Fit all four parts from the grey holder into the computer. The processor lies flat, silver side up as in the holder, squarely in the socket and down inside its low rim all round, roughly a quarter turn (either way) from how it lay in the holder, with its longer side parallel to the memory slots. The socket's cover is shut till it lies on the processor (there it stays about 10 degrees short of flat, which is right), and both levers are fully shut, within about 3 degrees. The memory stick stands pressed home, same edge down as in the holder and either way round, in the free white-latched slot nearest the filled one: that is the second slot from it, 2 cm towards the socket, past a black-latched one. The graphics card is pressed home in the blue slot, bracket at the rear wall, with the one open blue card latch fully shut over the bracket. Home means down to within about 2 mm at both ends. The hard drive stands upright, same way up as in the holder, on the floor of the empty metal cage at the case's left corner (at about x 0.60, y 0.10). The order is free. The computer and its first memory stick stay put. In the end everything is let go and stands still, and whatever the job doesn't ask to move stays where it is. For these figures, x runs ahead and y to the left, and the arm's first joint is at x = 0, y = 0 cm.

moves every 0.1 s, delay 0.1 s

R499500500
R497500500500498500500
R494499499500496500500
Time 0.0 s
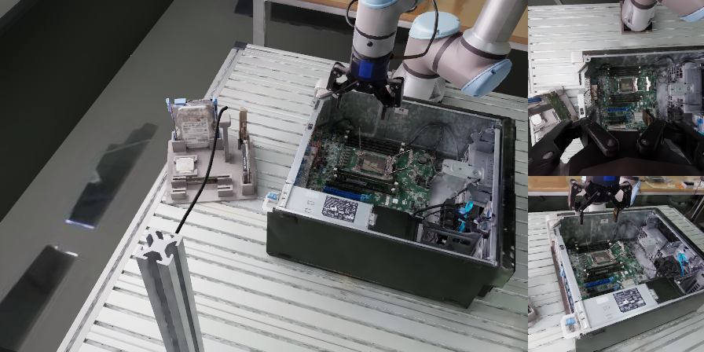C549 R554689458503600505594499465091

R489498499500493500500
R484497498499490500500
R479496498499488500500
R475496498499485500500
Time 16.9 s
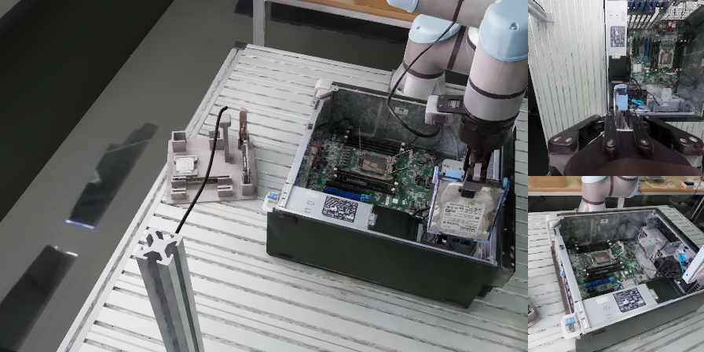C549 R588669391511599497530500595025

R499512499
R499511500
R499510500
R499510500
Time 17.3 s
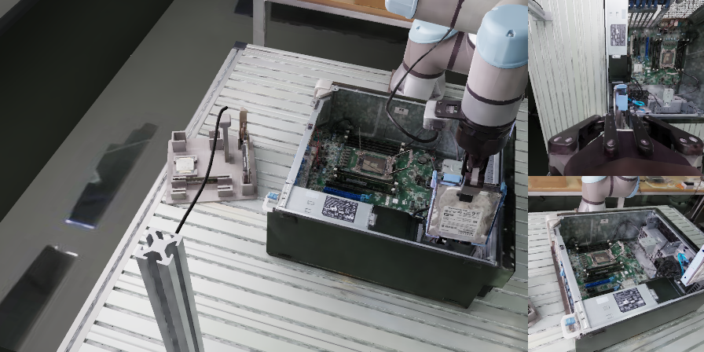C549 R588671391510599497530500595025

R500509500
R500507499
R500507499
R500507499
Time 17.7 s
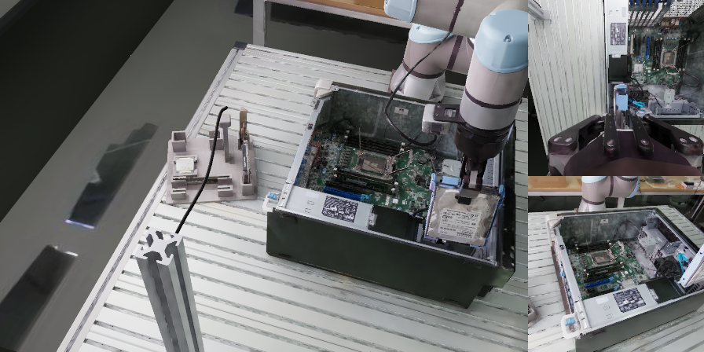C549 R588673391510599497530500595025

R500506499
R499505500
R498504500
R497504500
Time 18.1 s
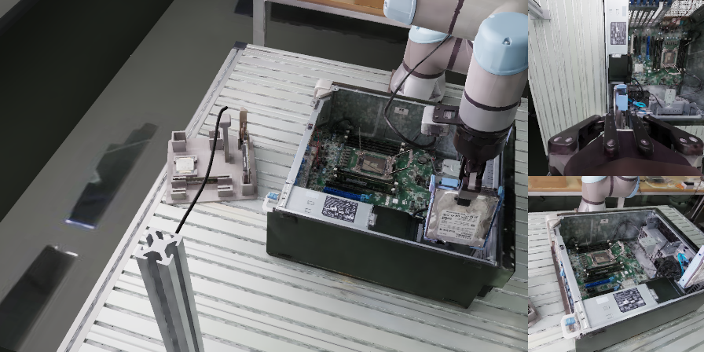C549 R588674391510599497530500595025

R496503501
R496503501
R496503501
R497503500
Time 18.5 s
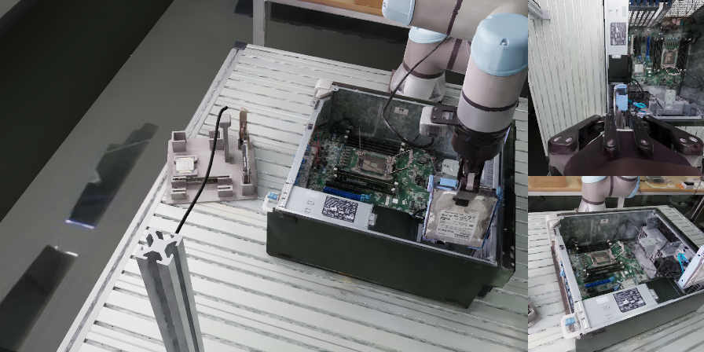C549 R588674391510599497530500595025

R498504500
R499503500
R499504500
R499505500
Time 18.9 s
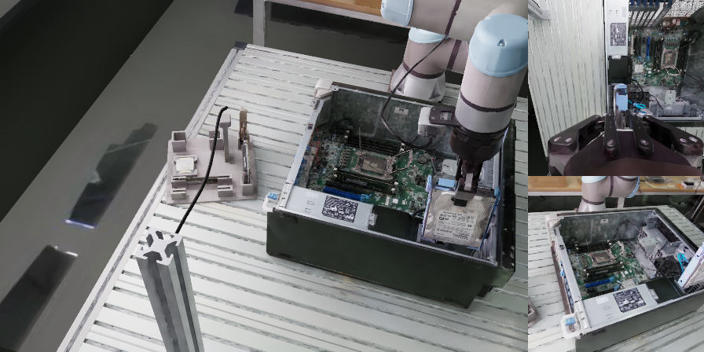C549 R587675391510599497530500595025

R499504500
R499504500
R499505499
R499504499
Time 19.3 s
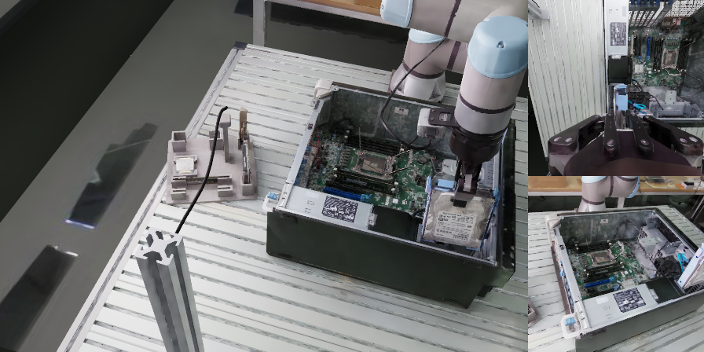C549 R587675392510599497530500595025

R499504499
R500503500
R500503500
R500502500
R500502500
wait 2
R501502499501500501490
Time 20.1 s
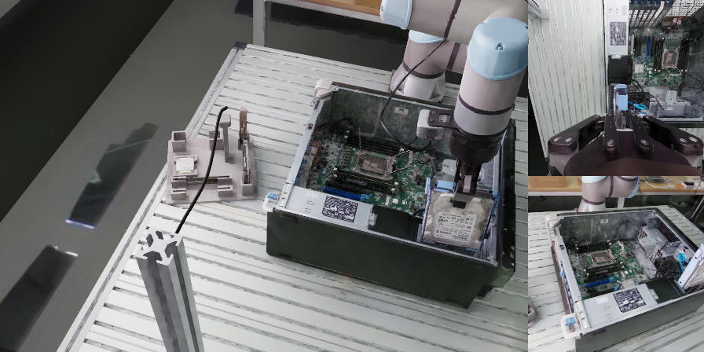C549 R587676392510599497530500595025

R502503499501500502490
R502502499
R503502498501500503490
R504501498501500503490
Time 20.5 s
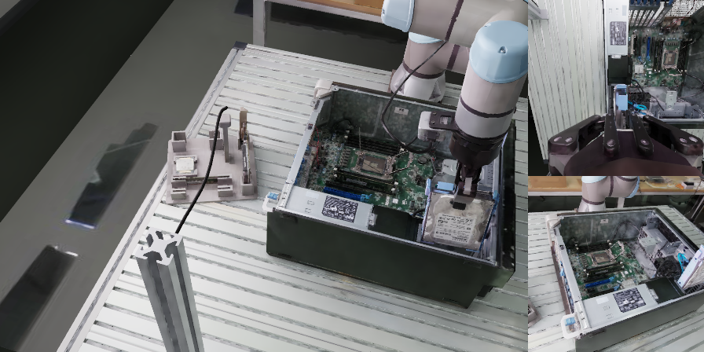C549 R587677391509600498530499595025

R504501498501500503490
R504501498500500503490
R504501498500500503490
R504501499500500503490
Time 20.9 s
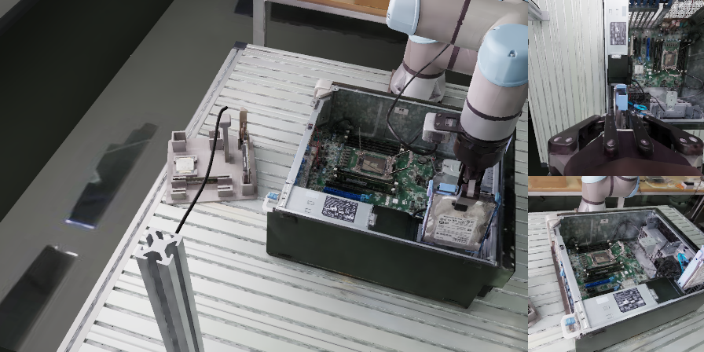C549 R588678391507600499530499596025

R503501499501500503490
R503501500501500503490
R503501499501500503490
R503501499
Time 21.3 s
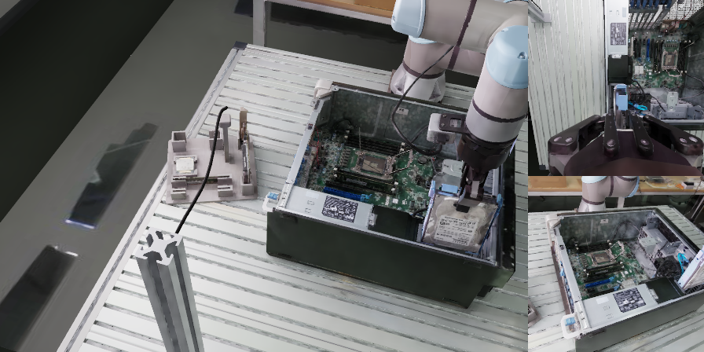C549 R589678391505600499530499596025

R503501499500500503490
R504500499
R504501499500500503490
R504501499
